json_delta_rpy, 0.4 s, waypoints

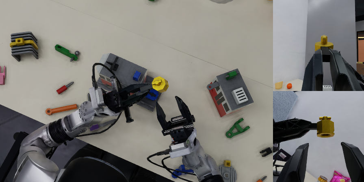R 270 -50 255, 43 66 62, 55 -73 40, 45. L 273 12 283, 47 -63 62, -81 -58 4, 10. Camera 105 -42 946, 23 10 -97, 40 -92 0

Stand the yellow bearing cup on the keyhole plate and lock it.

{"right": {"position": {"x": 20.0, "y": 24.6, "z": 26.5}, "rotation": {"roll": -0.1, "pitch": 0.2, "yaw": -0.7}, "grip": 0.55}, "left": {"position": {"x": -0.2, "y": 0.2, "z": 0.1}, "grip": 0.00}}
